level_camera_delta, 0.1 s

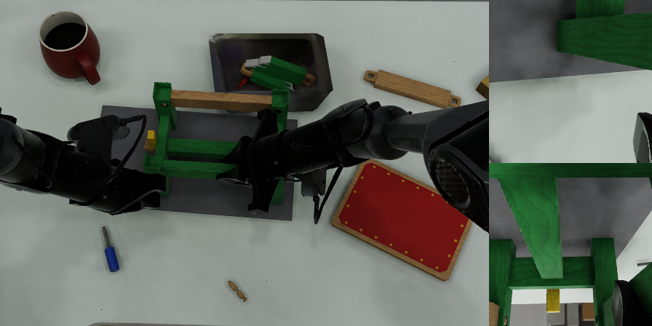R -23 868 367, -68 72 8, -10 1 -100, 14. L -130 864 326, 50 85 15, 86 -50 -5, 2. Camera 955, 0 92 40, 100 0 0

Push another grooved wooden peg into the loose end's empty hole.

R500503495499500499486 L500500504500500500499
